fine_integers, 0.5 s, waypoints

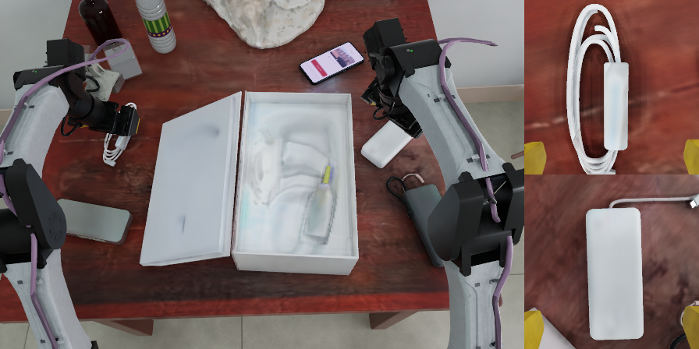R 508 -249 134, 31 -29 -91, -70 -71 -1, 80. L 519 358 86, 33 -6 -94, -19 -98 0, 80. Camera 13 -15 846, 45 5 -89, 2 -100 -4
50808,-24856,13424,27024,-11129,6049,7998,51879,35753,8562,30551,-2926,5222,7976

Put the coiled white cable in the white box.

50812,-24854,13417,27024,-11129,6051,8032,52941,36649,2653,30399,-3095,5447,7975
